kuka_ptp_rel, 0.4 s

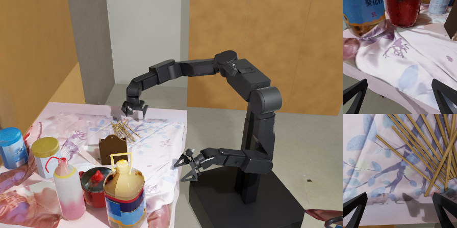R joints -69 38 69 -63 -72 38 89, 648 -272 95, 0 0 -100, 87 -50 0, 99. L joints -1 -5 1 113 6 0 -44, 558 224 63, 93 -2 -38, -2 -100 1, 99. Torso joints 102. Base. Camera 1009 1400 1270, -27 -78 -56, -94 33 0

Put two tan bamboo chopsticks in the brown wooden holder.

SET_base({forward 19.3, left 3.5, turn_left 0.00})
